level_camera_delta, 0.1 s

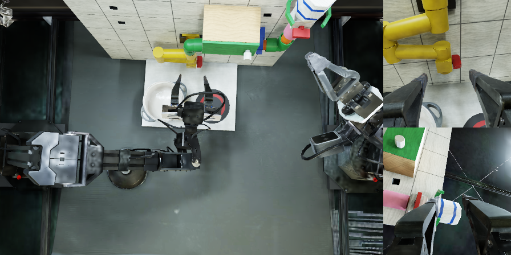R 195 513 159, -78 -8 63, -17 -92 -34, 29. L -6 829 204, 5 15 99, 100 4 -5, 58. Camera 949, -1 100 9, 100 1 0

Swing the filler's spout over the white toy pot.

R493507504484514508499 L501492504500500498501
